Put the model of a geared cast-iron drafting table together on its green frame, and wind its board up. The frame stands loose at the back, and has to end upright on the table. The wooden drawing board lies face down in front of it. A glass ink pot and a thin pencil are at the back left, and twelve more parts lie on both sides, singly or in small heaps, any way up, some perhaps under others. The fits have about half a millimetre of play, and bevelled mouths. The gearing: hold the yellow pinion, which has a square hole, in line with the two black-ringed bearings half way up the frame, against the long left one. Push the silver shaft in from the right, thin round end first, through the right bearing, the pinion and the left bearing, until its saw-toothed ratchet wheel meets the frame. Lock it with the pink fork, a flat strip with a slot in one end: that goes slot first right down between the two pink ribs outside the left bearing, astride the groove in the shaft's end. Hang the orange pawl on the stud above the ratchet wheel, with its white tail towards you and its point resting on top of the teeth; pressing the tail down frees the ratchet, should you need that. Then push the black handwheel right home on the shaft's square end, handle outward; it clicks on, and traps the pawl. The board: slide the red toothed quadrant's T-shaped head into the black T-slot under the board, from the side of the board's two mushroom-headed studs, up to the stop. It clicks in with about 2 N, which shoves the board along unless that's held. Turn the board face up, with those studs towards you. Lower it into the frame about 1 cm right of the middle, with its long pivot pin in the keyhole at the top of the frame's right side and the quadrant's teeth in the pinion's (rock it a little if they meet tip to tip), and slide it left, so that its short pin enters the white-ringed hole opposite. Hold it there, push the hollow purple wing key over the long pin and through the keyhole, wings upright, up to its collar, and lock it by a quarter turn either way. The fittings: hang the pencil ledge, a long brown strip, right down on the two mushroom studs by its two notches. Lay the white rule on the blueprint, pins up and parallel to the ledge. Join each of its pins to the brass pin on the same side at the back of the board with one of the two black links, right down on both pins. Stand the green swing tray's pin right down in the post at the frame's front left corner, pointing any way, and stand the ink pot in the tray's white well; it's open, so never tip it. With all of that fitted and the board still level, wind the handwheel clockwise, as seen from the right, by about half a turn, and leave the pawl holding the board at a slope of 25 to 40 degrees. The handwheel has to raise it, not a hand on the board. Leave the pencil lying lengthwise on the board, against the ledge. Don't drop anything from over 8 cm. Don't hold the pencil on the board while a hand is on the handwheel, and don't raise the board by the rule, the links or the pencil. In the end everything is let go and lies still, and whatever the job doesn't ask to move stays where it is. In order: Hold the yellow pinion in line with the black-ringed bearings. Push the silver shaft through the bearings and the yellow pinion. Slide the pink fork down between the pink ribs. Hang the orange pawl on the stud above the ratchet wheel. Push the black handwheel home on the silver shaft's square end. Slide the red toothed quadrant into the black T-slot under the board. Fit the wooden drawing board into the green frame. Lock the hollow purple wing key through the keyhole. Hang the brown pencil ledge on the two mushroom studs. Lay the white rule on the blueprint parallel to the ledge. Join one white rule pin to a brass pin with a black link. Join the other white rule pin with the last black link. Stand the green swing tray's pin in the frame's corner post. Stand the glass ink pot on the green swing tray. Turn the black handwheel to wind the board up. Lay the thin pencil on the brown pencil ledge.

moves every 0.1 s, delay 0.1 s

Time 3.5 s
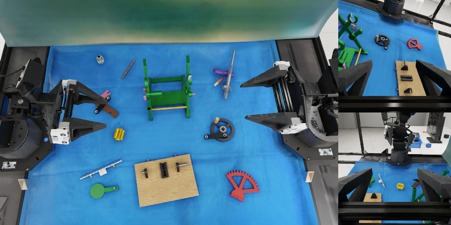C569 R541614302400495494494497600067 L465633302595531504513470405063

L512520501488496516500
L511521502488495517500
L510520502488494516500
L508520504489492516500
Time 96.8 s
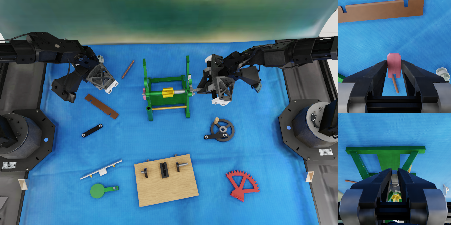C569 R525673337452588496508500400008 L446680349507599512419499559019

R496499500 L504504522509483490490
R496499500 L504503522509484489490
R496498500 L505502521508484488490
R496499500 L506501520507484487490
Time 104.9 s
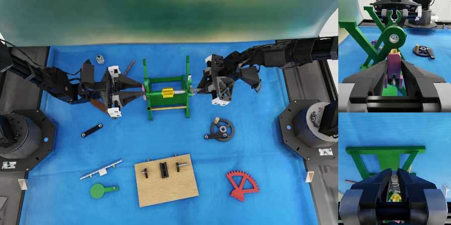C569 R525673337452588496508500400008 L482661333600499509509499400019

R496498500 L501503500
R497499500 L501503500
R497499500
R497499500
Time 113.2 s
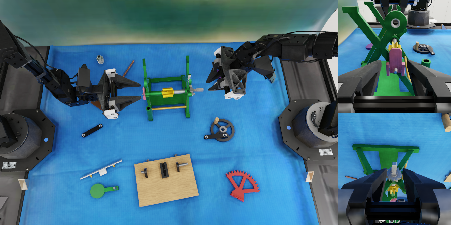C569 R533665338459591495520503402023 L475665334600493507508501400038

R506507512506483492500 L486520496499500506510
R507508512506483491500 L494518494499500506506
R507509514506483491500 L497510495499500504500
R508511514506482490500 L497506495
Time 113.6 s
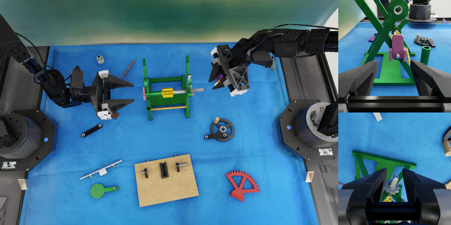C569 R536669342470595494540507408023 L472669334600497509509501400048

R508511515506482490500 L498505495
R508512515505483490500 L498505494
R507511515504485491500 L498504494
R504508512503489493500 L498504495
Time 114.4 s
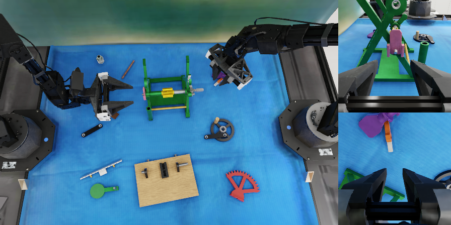C569 R542676349490599496566504425023 L471670333600499509509500400048

R500502507502494497500
R499501507502494498500
R500502507502494497500
R500501507502494497500
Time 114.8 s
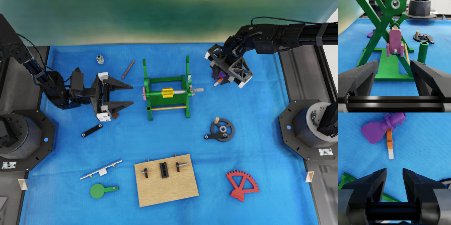C569 R543678350495600497570502429023 L471670333600499509509500400048

R499500506501496499500
R497499504
R497498504
R496498503
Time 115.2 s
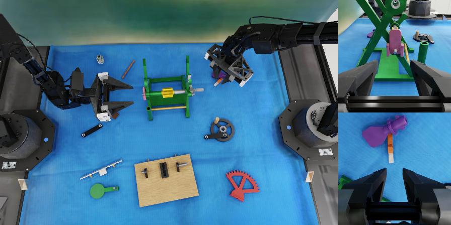C569 R544678351496600498572501431023 L471670333600499509509500400048

R497498503
R497498502
R498499501
hold
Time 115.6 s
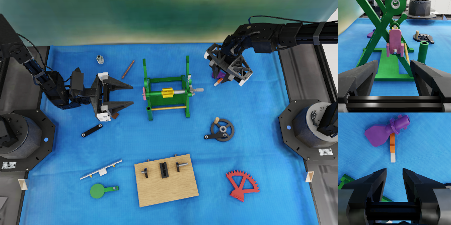C569 R543678351496600498573502431023 L471670333600499509509500400048

hold
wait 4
R501508501498500502500
R502514503497499504500
R502513502497500503500
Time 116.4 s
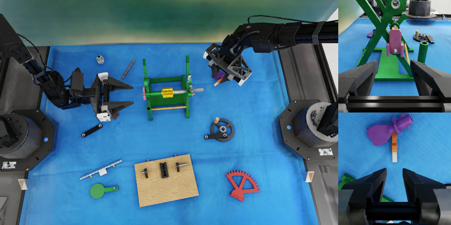C569 R542679352493600497574503433023 L471670333600499509509500400048

R504514500497501502500
R504515497
R505515497498500501500
R505512497
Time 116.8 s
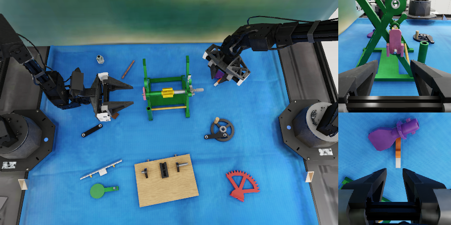C569 R542683353490599495574504433023 L471670333600499509509500400048

R505512497
R504511497
R504512496
R503512496
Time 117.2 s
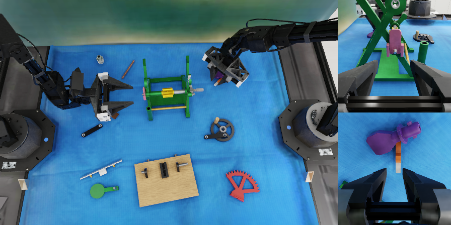C569 R542686353489599494574504433023 L471670333600499509509500400048

R504509496
R504506495
R504504495
R504503495
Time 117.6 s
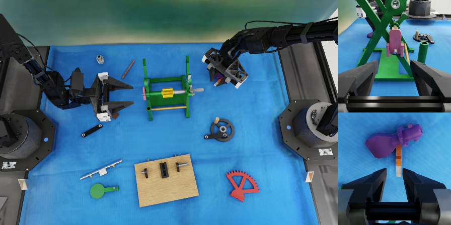C569 R542687353489599494574504432023 L471670333600499509509500400048

R504503495
R504503496
R503502497
R502501498
hold
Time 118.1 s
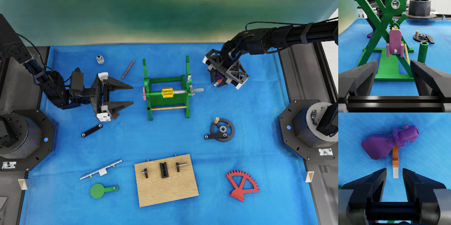C569 R543688353490599494573503432023 L471670333600499509509500400048

hold
hold
hold
R499499500500500500477
R499499500500500500477
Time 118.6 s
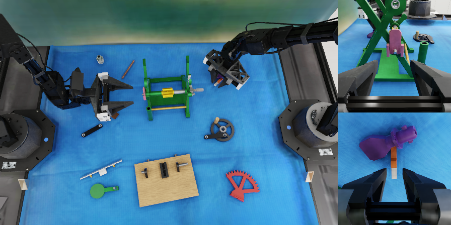C569 R543688352490599494573503432011 L471670333600499509509500400048

R499499500500500500488
R499499500500500501493
R499499500500500500493
R499499500500500500493
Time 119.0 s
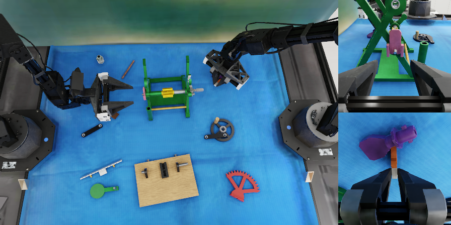C569 R543688352490599493573503432007 L471670333600499509509500400048

R498495497
R498491494
R498479495
R499471497
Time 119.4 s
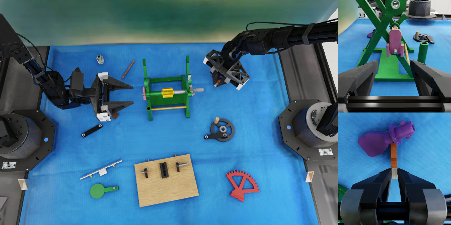C569 R543686351490599493574502432007 L471670333600499509509500400048

R499469500
R498471502
R497481503
R497490503
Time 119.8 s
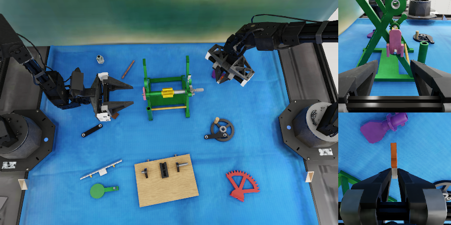C569 R543677350491599492574501432007 L471670333600499509509500400048

R497496503
R497497503
R497497503
R497497503
R498498502
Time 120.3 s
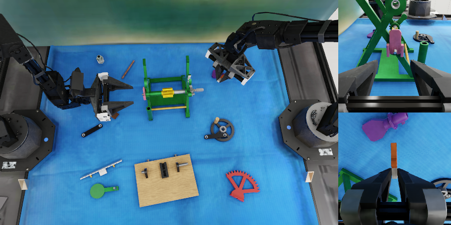C569 R543676350491599493574502432007 L471670333600499509509500400048

R498499502
hold
hold
hold
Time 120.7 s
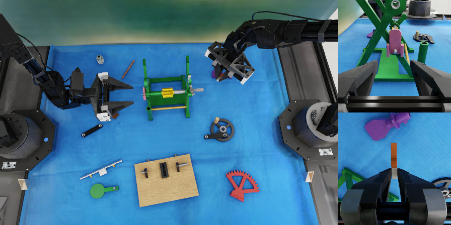C569 R543676351490599493574502432007 L471670333600499509509500400048

hold
R499492496501496500493
R498484491502493501493
R497471483503487502493
R498464478504483503493
R500460475505481503493
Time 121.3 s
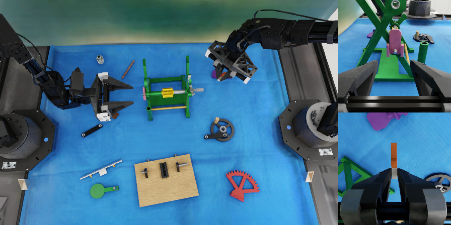C569 R542668346489599495581506442007 L471670333600499509509500400048

R501459474505480503493
R499466475505480502493
R496473477506480500493
R488486482507480498493
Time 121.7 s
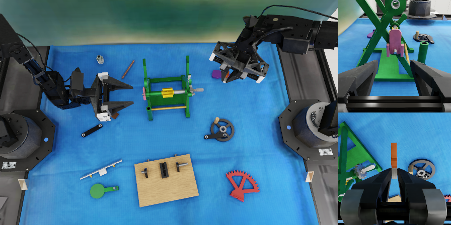C569 R542655337486599499592512463007 L471670333600499509509500400048

R482494485507480496493
R473506488508481495493
R470515490508483494493
R476515493506488495493
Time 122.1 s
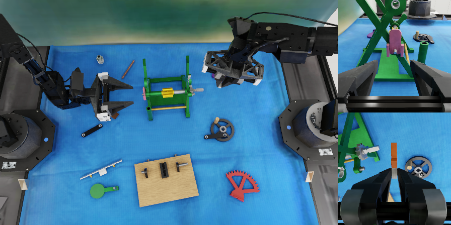C569 R535655332490599506598511485007 L471670333600499509509500400048

R479514495505490496493
R482514496505492496493
R483514495504492497493
R485511495504493497493
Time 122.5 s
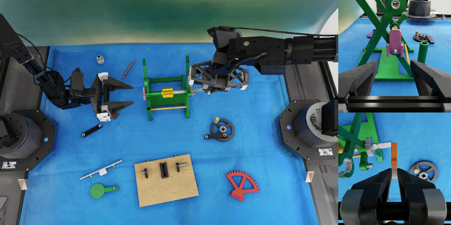C569 R528659329493599510600507497007 L471670333600499509509500400048

R488509496503495498493
R490508497503496498493
R492508498502496498493
R492506498502496499493
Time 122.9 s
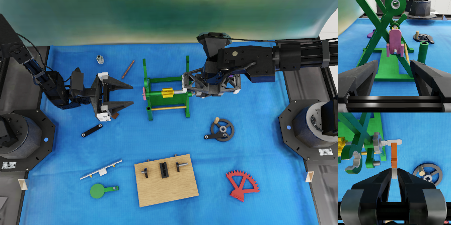C569 R525662328494599513600505502007 L471670333600499509509500400048

R493506498502497499493
R493506497502497499493
R495505498501497499493
R497503499
